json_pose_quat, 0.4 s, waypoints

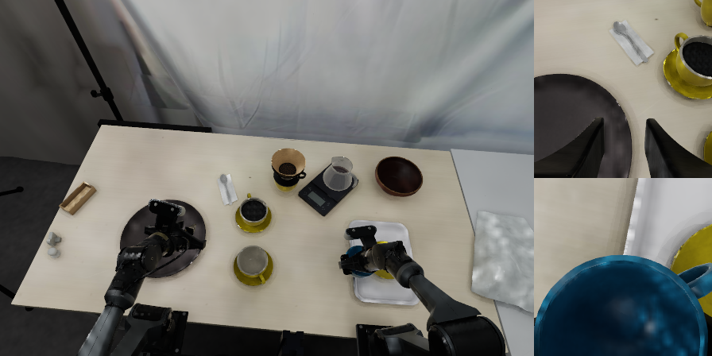R 214 -250 79, 23 7 -97, 23 -97 -2, 91. L 236 257 191, 72 -15 -67, -20 -98 0, 29. Camera -137 15 1023, 56 3 -83, 8 -100 2
{"right": {"position": [0.214, -0.250, 0.079], "rotation": [0.021, -0.986, -0.114, -0.117], "gripper": 0.091}, "left": {"position": [0.236, 0.257, 0.191], "rotation": [0.041, 0.910, -0.091, 0.402], "gripper": 0.029}}

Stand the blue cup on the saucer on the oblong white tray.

{"right": {"position": [0.250, -0.342, 0.085], "rotation": [-0.013, -0.984, 0.127, -0.127], "gripper": 0.080}, "left": {"gripper": 0.030}}
